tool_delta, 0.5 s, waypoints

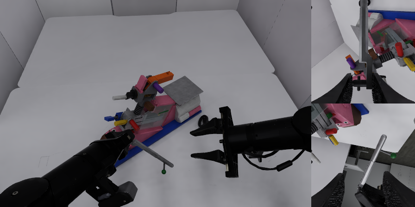R 94 434 238, -81 56 18, -4 26 -97, 44. L -67 411 239, 45 46 77, -69 72 -2, 22. Camera 688, 0 77 64, 100 0 0

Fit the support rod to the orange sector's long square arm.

R484510528482492537501 L502499501501501502478
